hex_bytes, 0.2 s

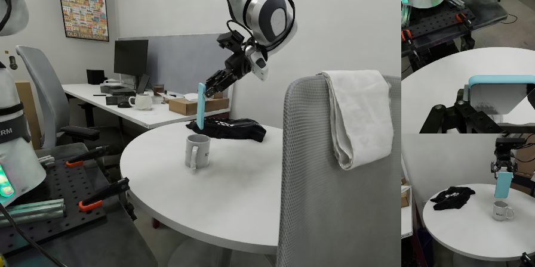R 13 101 649, -75 65 -15, -21 -1 98, 72. Camera 342, 2 34 94, 100 -6 0

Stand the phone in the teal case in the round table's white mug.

7C77EF82B7F9801805A48
